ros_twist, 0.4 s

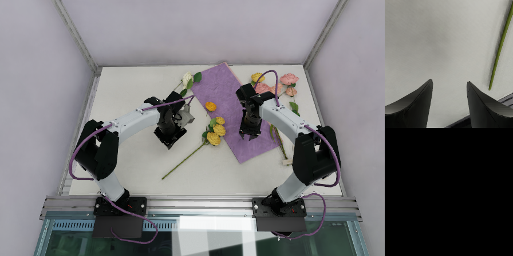R 269 -198 94, 18 -8 -98, 28 96 -2, 21. L 244 134 83, 6 -12 -99, -75 -66 3, 42. Camera -172 7 950, 49 2 -87, 1 -100 -2

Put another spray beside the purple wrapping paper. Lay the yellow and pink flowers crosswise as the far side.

right_twist: {linear: {x: 0.034, y: -0.112, z: 0.003}, angular: {x: 0.01, y: 0.01, z: 0.25}}
right_gripper: {position: 0.022}
left_twist: {linear: {x: -0.035, y: -0.057, z: 0.003}, angular: {x: 0.00, y: 0.01, z: -0.03}}
left_gripper: {position: 0.043}
